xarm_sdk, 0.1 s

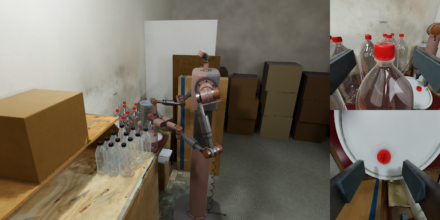R 468 -216 80, 0 0 -100, 96 -28 0, 52. L 425 89 333, 82 -58 3, -58 -82 0, 77. Camera 79 1767 1026, 13 -93 -34, -99 -14 0
right.set_servo_cartesian([467.5, -216.2, 80.3, 180.0, -0.1, 73.9])
right.set_gripper_position(563)
left.set_servo_cartesian([424.9, 89.3, 333.0, 1.0, -88.2, 143.8])
left.set_gripper_position(841)

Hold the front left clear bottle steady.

right.set_servo_cartesian([466.5, -215.1, 80.2, 179.9, -0.1, 47.4])
right.set_gripper_position(564)
left.set_servo_cartesian([433.8, 82.1, 327.7, -6.8, -89.5, 151.7])
left.set_gripper_position(696)
